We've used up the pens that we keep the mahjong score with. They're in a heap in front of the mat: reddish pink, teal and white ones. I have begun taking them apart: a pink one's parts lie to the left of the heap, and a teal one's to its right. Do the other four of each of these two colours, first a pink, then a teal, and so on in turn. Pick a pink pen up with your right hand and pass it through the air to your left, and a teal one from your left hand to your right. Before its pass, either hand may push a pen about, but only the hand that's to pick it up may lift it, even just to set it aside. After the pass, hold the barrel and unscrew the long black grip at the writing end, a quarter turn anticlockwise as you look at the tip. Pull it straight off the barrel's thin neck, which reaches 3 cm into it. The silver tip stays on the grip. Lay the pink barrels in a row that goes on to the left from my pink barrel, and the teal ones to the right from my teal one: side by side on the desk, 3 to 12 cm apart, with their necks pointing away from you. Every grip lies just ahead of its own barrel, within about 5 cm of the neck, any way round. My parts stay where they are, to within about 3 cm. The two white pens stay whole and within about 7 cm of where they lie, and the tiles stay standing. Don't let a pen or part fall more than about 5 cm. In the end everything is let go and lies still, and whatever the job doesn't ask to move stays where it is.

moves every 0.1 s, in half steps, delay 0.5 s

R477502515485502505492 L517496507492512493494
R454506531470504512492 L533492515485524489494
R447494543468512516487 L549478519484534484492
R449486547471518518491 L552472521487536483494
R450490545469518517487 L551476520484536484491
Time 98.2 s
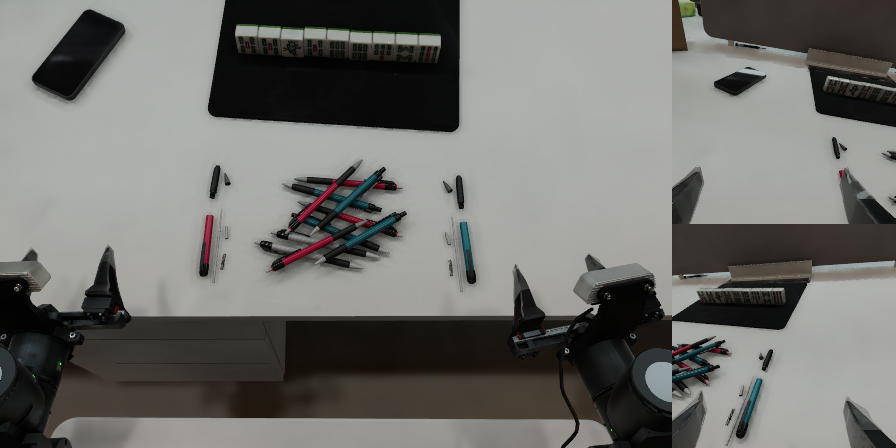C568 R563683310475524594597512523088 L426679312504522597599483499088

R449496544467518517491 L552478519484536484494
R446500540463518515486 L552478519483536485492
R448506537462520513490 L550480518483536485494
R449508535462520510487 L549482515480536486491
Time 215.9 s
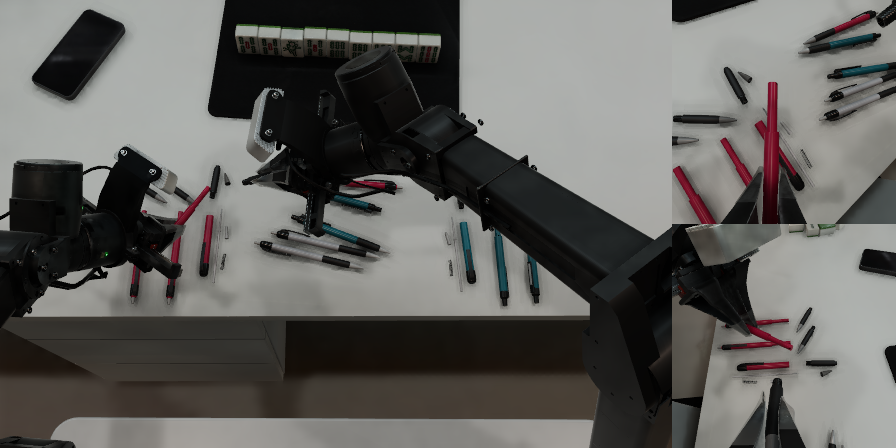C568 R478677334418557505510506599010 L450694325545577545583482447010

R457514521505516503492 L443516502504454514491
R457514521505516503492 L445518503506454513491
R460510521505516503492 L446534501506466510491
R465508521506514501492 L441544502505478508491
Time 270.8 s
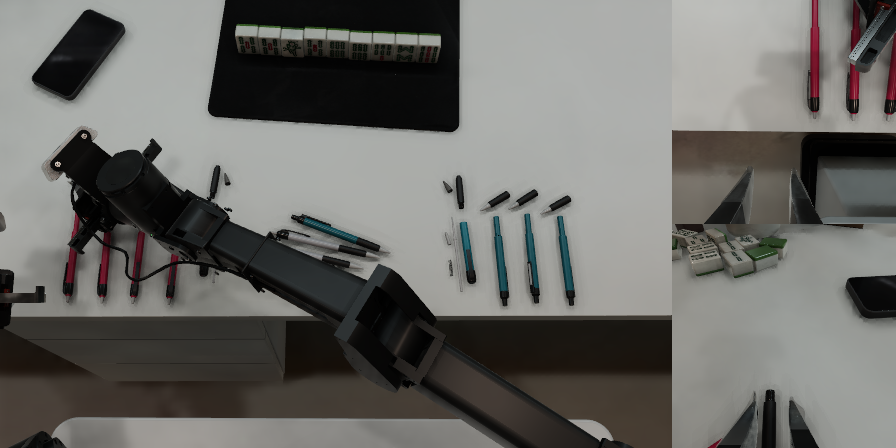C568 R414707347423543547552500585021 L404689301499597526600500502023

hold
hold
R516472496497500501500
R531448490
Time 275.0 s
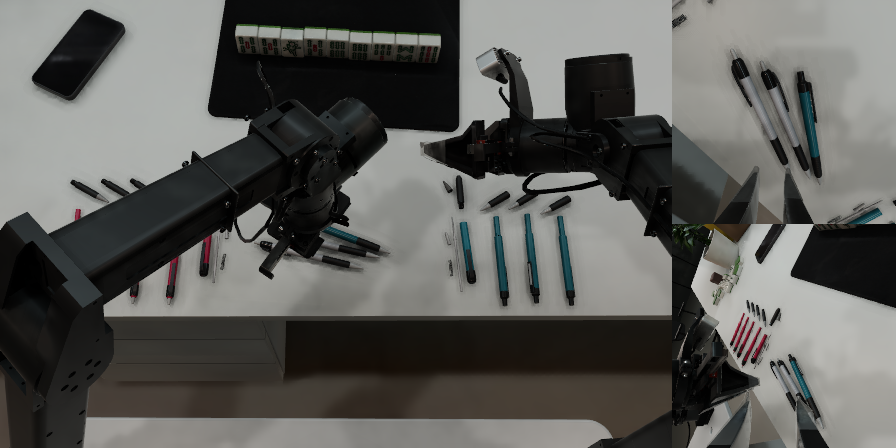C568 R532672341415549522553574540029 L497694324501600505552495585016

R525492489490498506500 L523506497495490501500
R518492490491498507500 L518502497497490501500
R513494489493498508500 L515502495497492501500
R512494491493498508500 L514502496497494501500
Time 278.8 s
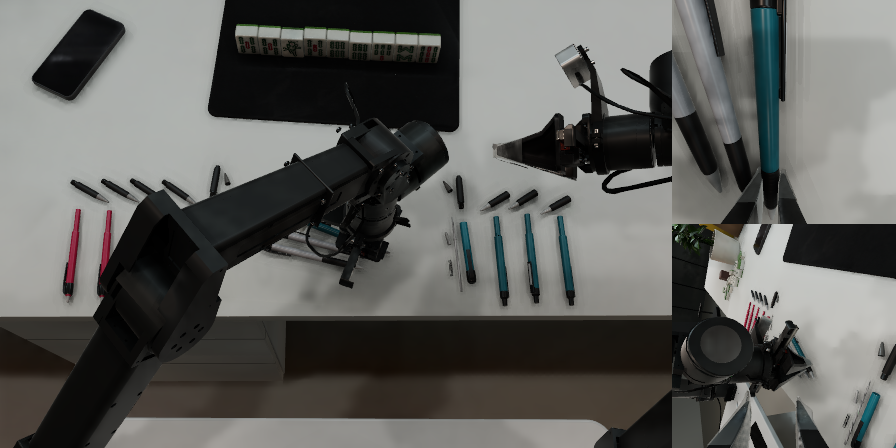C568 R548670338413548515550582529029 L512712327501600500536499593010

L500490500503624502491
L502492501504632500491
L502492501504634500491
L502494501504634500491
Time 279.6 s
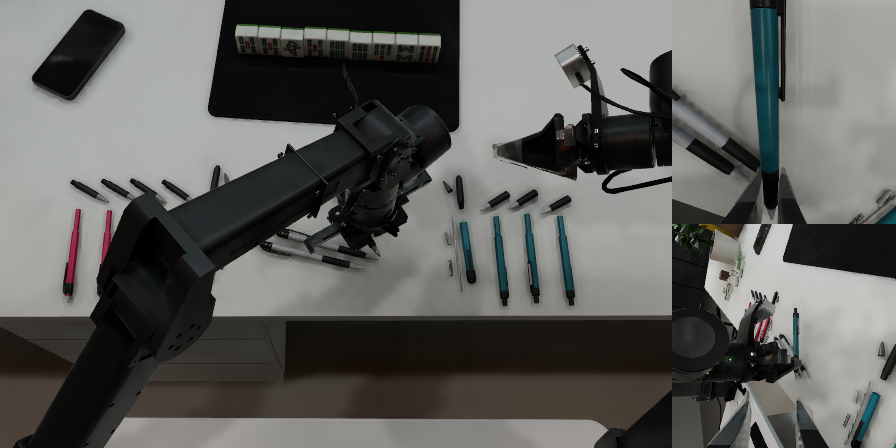C568 R548670338413548515550582529029 L511705327500600500594500534010

L501500503503634502491
L502498501503636502491
R486502496500496500500 L503498502503636502491
R475506492500494500500 L503498502503636502491
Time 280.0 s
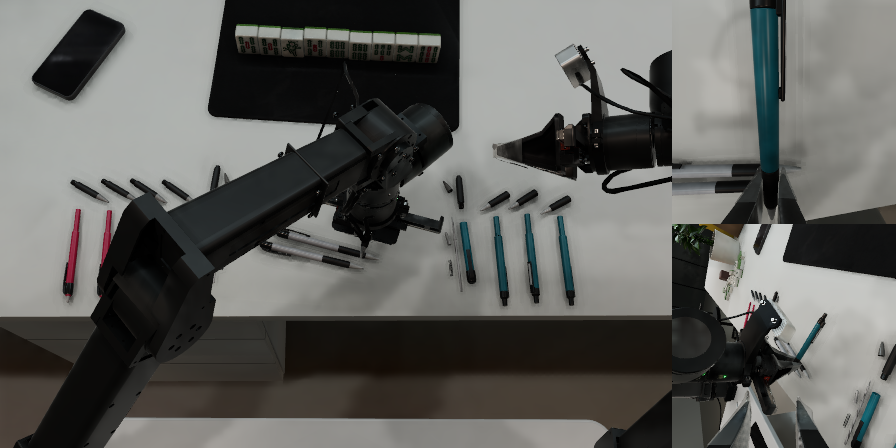C568 R548670338413548515550582529029 L511704327501600500589499454010

R467506490500492500500 L502486504516596493491
R467506492501492498500 L500474507525558482491
R467506492503492499500 L505458515532534473491
R467506492503492499500 L512452523537526468491
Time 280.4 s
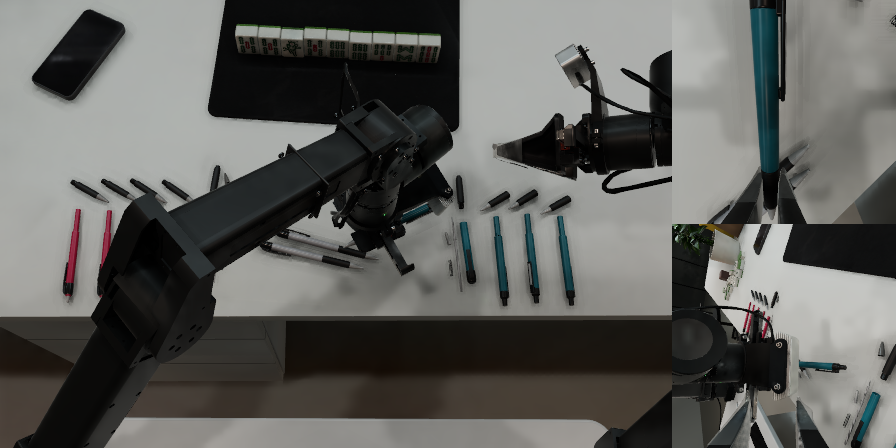C568 R547670338413548514549582529029 L511705327500600500517500401010

R467506492501494498500 L508458521538524471491
R467506492501494498500 L508458521537522473491
R467508492501494498500 L510456522539522474491
R469510493503494499500 L509454524540522475491
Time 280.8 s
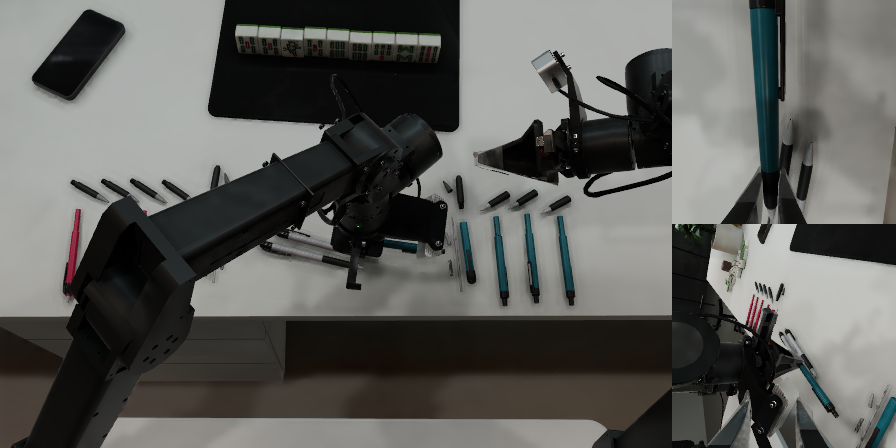C568 R541671336412547509548582531029 L509702326508599508482510402010

R469508493504492498500 L507454523542522476491
R469506493504492498500 L505452524542520476491
R469508493502492497500 L504452525542520476491
R469510493501494498500 L504452525544518477491
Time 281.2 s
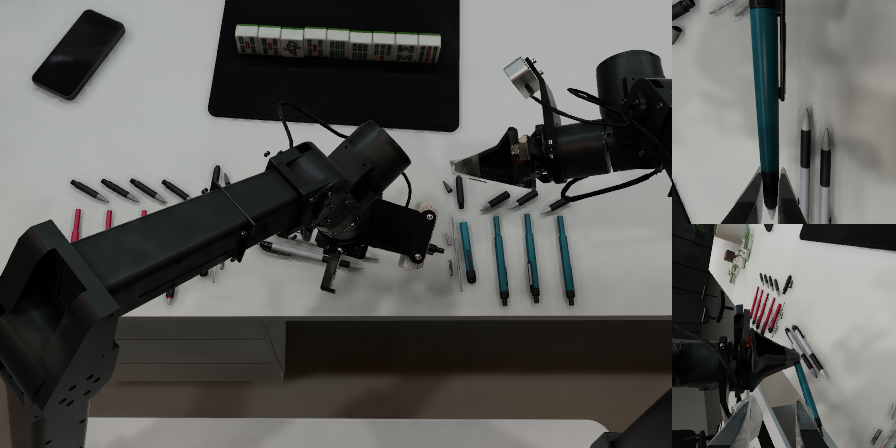C568 R535672334412547505546582533029 L508696328525593526472532410010

R468512495501494498500 L505452524544518477491
R468512495502494497500 L503452523545518478491
R479508499 L508462518531512483491
R484510500502498497500 L508462518530512485491
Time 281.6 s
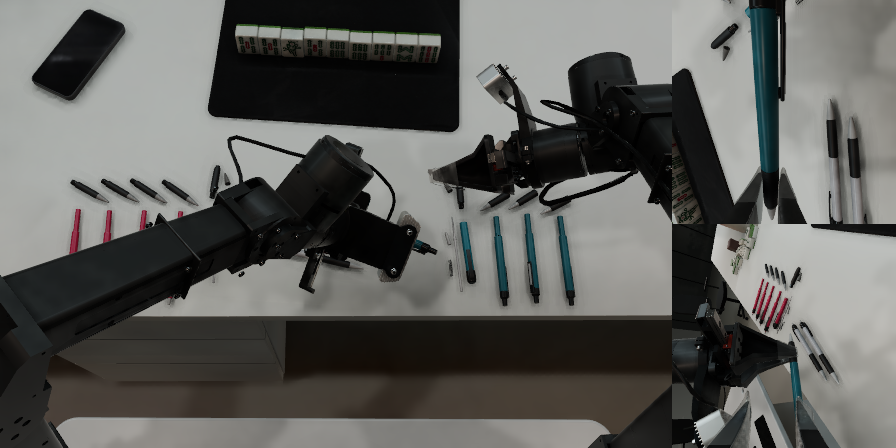C568 R529672331412547501544582536029 L507691330540582542466555424010

R484512500502498497500 L504464516530512485491
R480512498502496497500 L503464515530510485491
R490508501 L506468513521506487491
R492510502 L507470511519506488491
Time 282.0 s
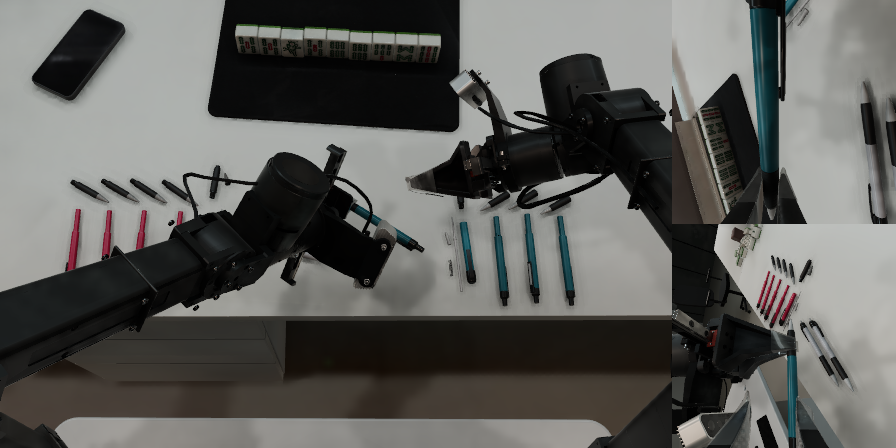C568 R523673330411546497542583538029 L505686332551567554465573442010

R490510501502498497500 L503470511520508489491
R486510501 L502470513523508488491
R486510501502496497500 L502468513524508486491
R489510503 L505470512520506489491
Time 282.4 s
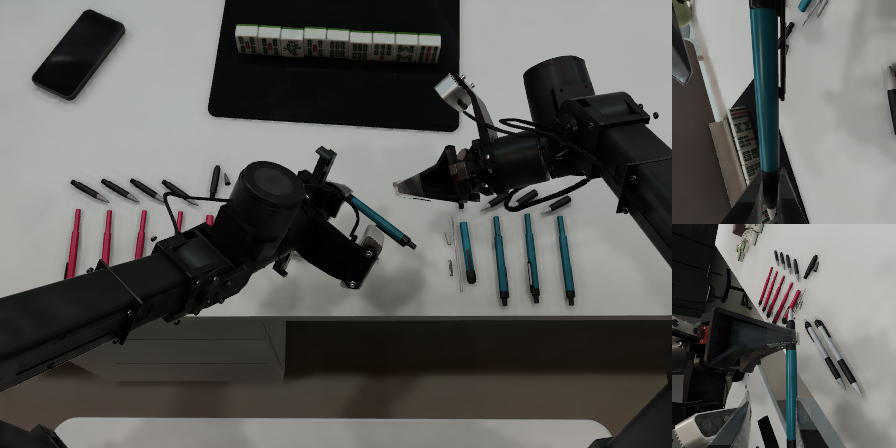C568 R520673329411546495541583539029 L504683334556557560467582454010

R495510504 L507472509514504492491
R499506506 L509476505509502493491
R500506507 L507482504506502494491
R500506507 L507482504506502494491
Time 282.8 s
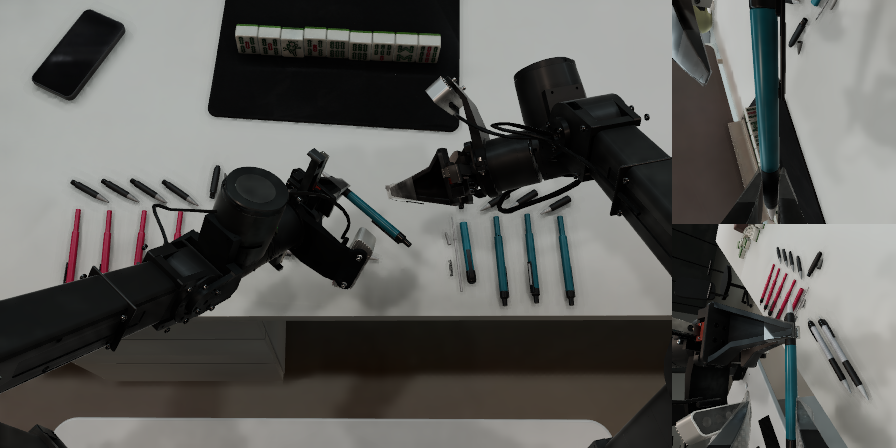C568 R518674328411546494540583539029 L503682335560549563468587463010

R500506507 L507482504506502494491
R499506506 L505486503503502495491
R500504504 L503492502
L502494501
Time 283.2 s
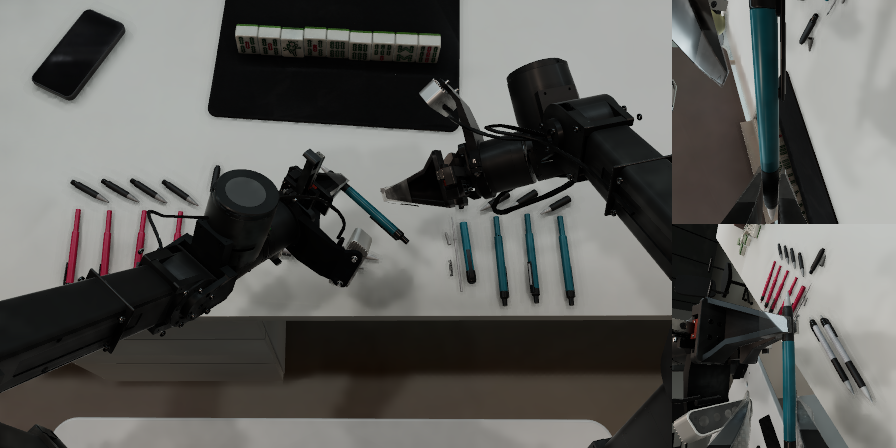C568 R517674327412546493540583539029 L503681336562546564469589467010

L502496501
hold
hold
hold
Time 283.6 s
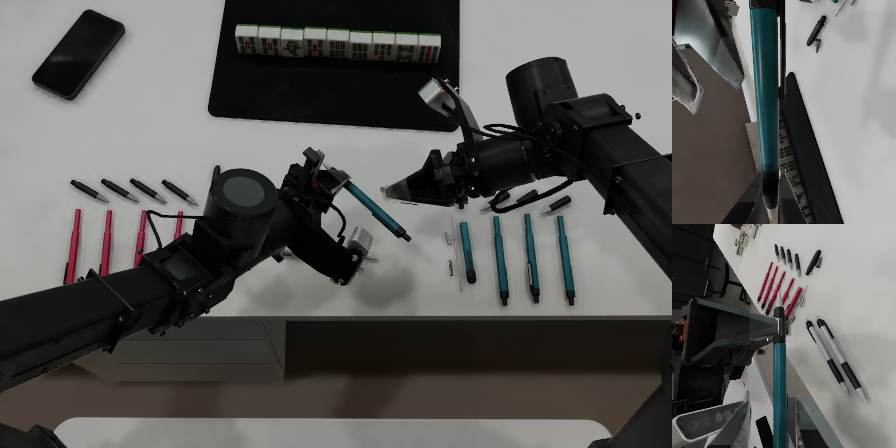C568 R517675328412547493541582540029 L503679336563543564470590469010

hold
R478512494500500500495
R459522490500500500495
R464518490
R479508497499502502494
R486506501499502502495
R491504499500502500478
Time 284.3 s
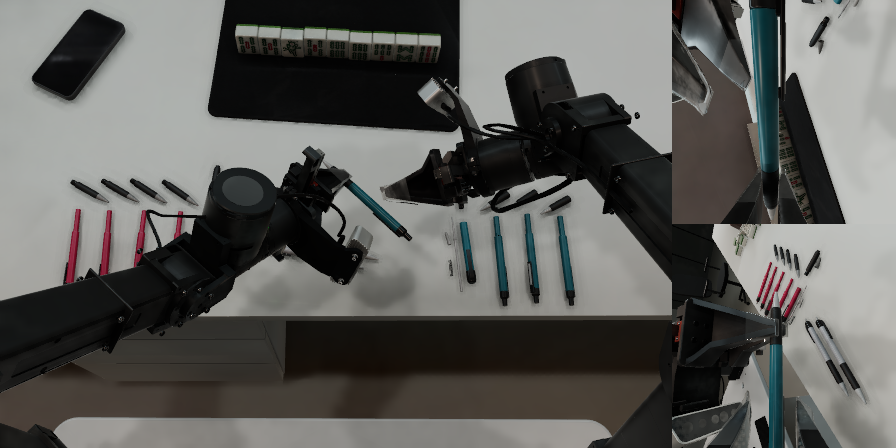C568 R516676328412548494541582540028 L503679336564543564471590469010

R494502499500500500480
R499502497498500499490
R499502497498500499491
R499502497498500499491
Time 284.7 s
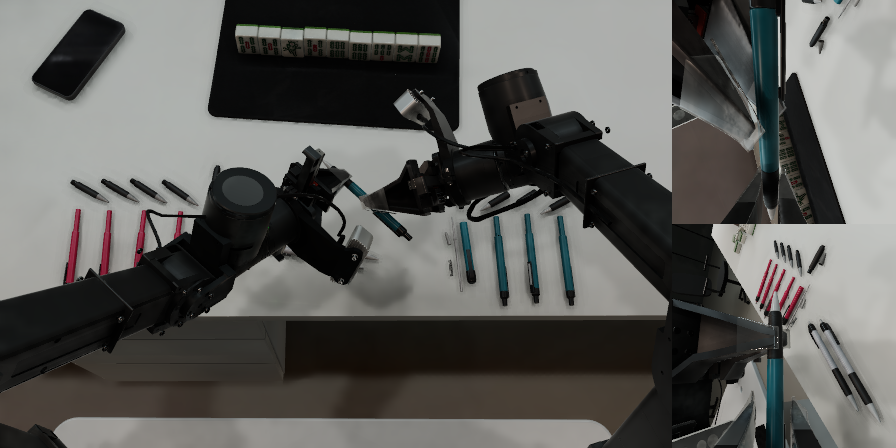C568 R510679327412547493541582540016 L503679336564543564471590469010

L500500500500500500514
L500500500500500500513
L500500500500500500510
hold
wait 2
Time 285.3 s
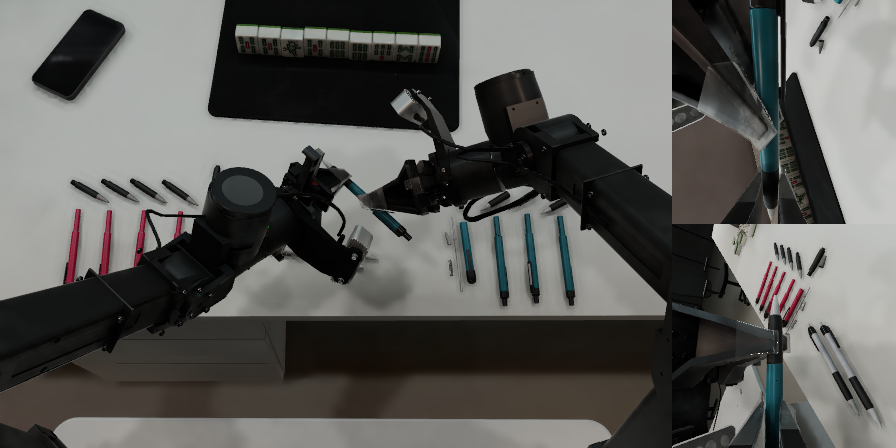C568 R510679327412547494541582540011 L503679337563543564471590469011

R504500500512496503490 L504500498504514500512
R507502500525492505490 L505498496506528501512
R508502502535488507490 L508496495508540502507
R509496505542486508490 L509498493507542504500
R509496505543486509490 L509500489505542508500
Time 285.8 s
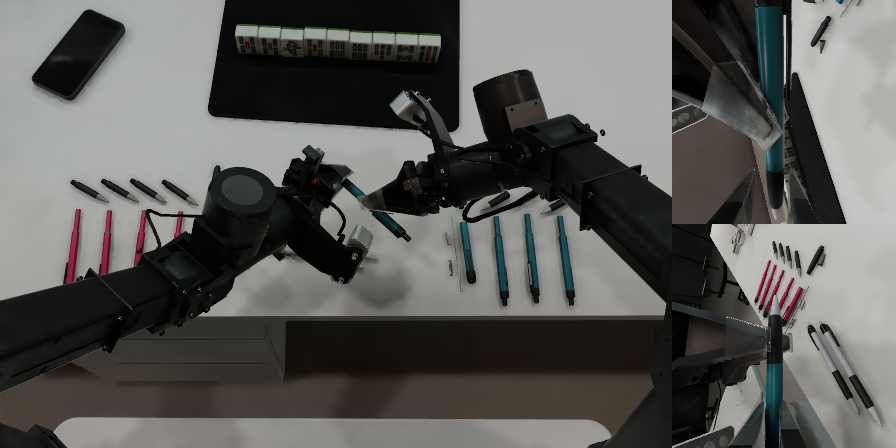C568 R510679327412548493542582540011 L503678337564542565471591469021

R508496502542484511490 L510502487504542509500
R506496501542484511490 L508504486503542511500
R506494501542484511490 L509504484503544511500
R506494501543484509490 L507504483500542512500
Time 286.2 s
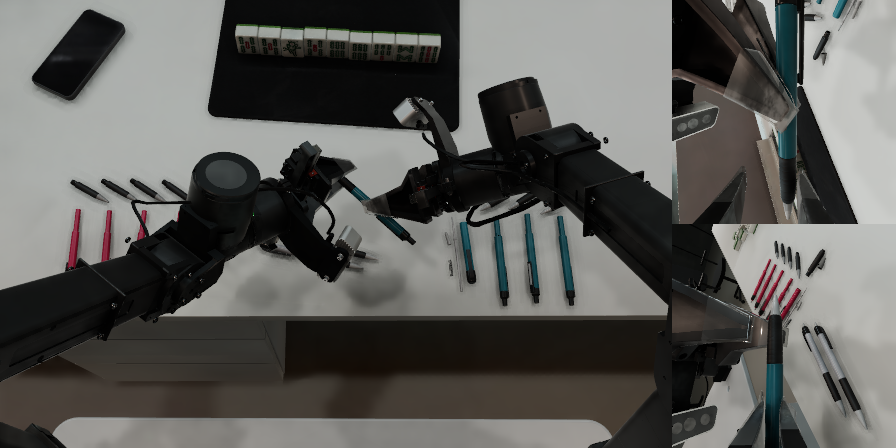C568 R512681327412547496538575554011 L504677337575540552467592479032

R506494501543484509490 L507504481499542513500
R507496500542482511490 L506506478496540514500
R507496500542482511490 L506508478495540513500
R507496500542484511490 L504508477494538515500
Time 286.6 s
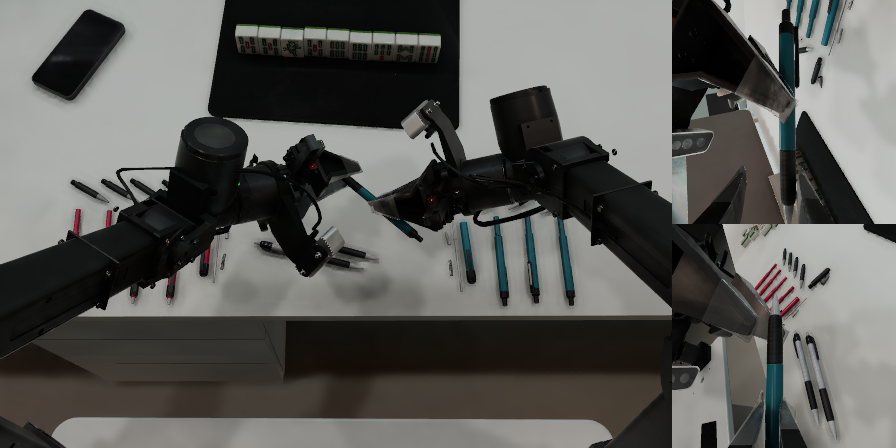C568 R514682327410544500530561573011 L506676336584542533459590490033

R507498500543484509490 L504510474491536516500
R507498500543484509490 L503510472490536517500
R507498500543484509490 L503510472488536516500
R504496500530488508490 L499510474489524510500
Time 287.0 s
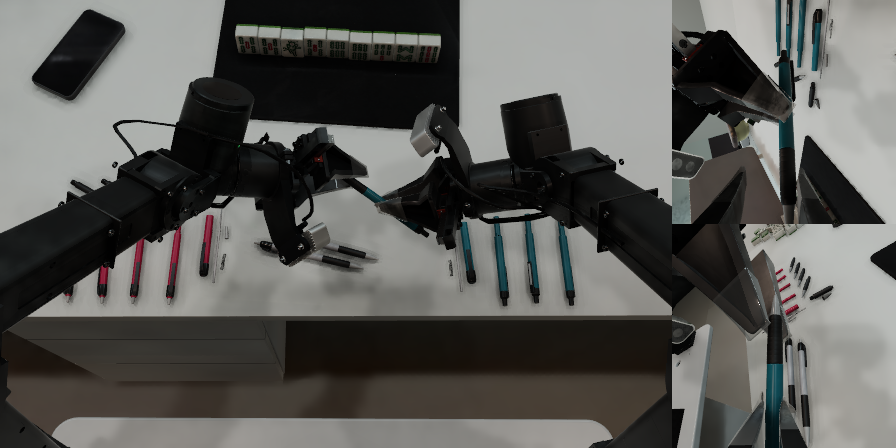C568 R515683328408540502520543588011 L508675334587548512451587500033

R500494500515494506490 L497510477492512505500
R498494499504496505490 L498506483495506501500
R498494499 L500504488
R499494497 L500504488
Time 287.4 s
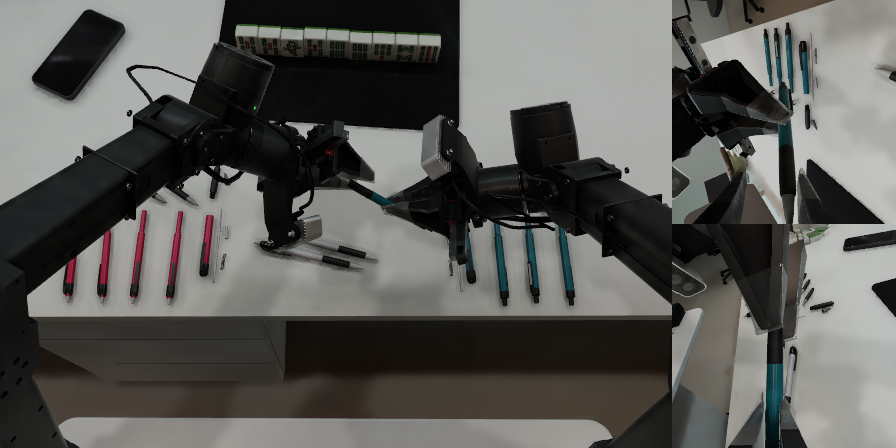C568 R517684328407536503511521597011 L509675333582556493444582509033

R499494497 L500504488
L501502491
L500502496
hold
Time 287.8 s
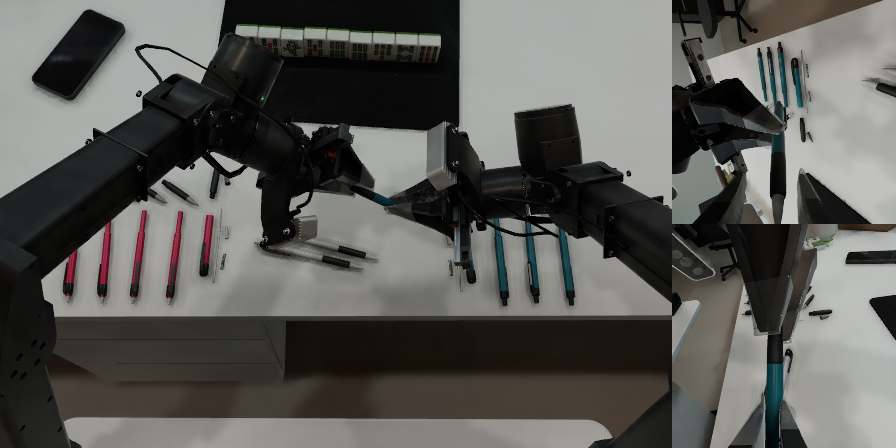C568 R517684328406535503509515598011 L509675331581558489443581510033

hold
hold
hold
L498500499500500500482
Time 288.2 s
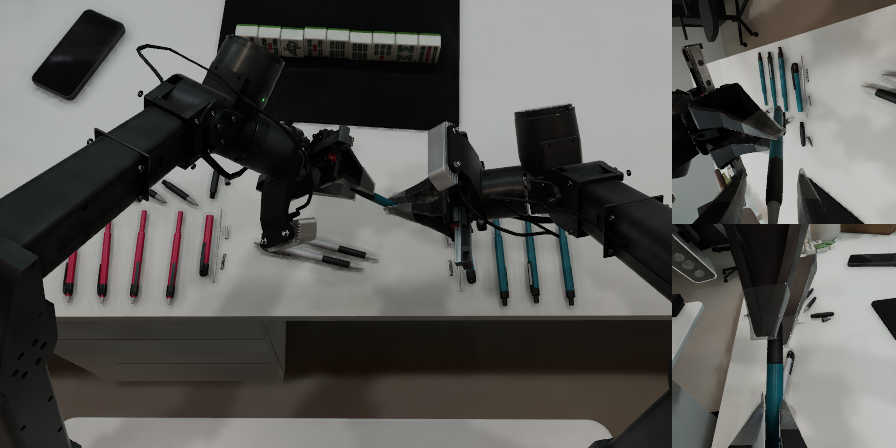C568 R517683328406533502508515599011 L509676330580558487443582509033

L495500497499500497482
L497500498499500497474
L498500499501500498483
L497498501503500499490
L497498501502500501491
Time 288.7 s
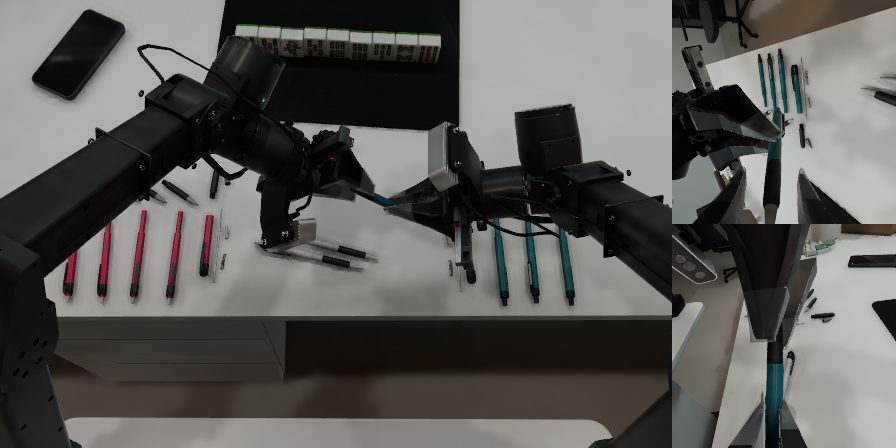C568 R517683328406533502508515599011 L509676330581558486443582509021

L497498501502498501491
L497498501462472505491
L499500502425446514491
L499500502399430517491
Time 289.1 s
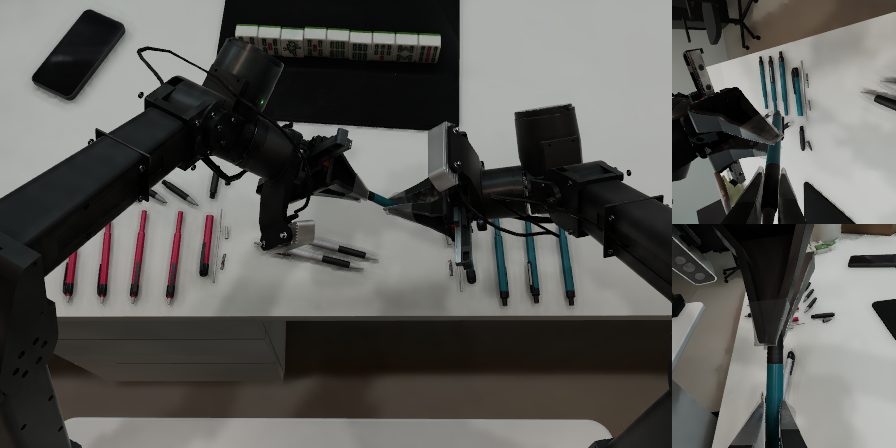C568 R517683328406533502507515599011 L509676329581557485444582508010

L498500503392426518490
L498500503389424518490
L498500503389424518490
L499502502388424520490
L499502502388424520490
L486494504427450513490
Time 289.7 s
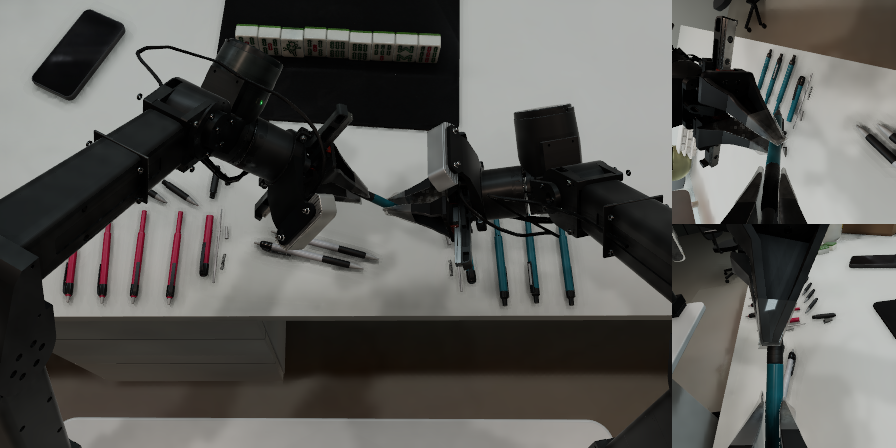C568 R517683328406533502507515599011 L509676329581556486445566448010

L474486505465476508490
L459476506489494503490
L449468507
L466480503
